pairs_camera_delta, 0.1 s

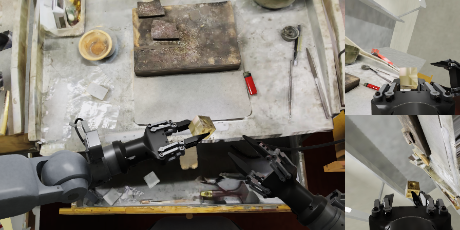R 138 67 686, -73 -65 22, -37 65 67, 60. L 63 29 713, 94 -31 17, 35 74 -58, 34. Camera 851, -6 -32 -95

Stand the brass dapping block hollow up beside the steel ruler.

R: position x=-16 y=+7 z=-2 rotation rx=-3.5 ry=-5.0 rz=+1.9 grip=-1 | L: position x=+14 y=+8 z=-13 rotation rx=+1.3 ry=+2.0 rz=-2.5 grip=-34
